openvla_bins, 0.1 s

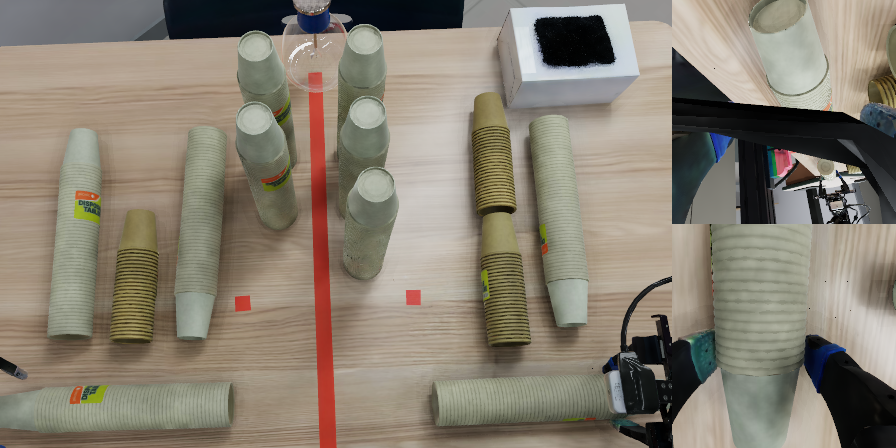R 327 204 771, -42 29 86, -2 -95 31, 51. L -359 207 715, 42 22 88, 22 -97 14, 77. Camera 818, 0 -31 -95

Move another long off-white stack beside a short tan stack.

128 128 128 128 128 128 107 128 129 128 128 130 117 210
